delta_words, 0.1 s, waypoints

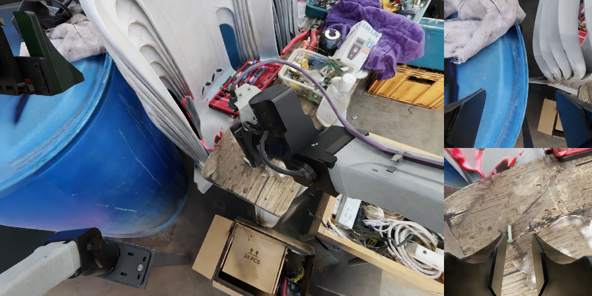R 20 486 244, -43 70 57, 80 0 60, 31. L -313 254 282, 16 57 80, 98 0 -19, 87. Camera 558, -9 89 44, 99 10 0

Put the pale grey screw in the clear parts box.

R left 8 up 2 near 7 tipaway 1 ccw 2 tipleft 1 open 1 L right 0 tipaway 0
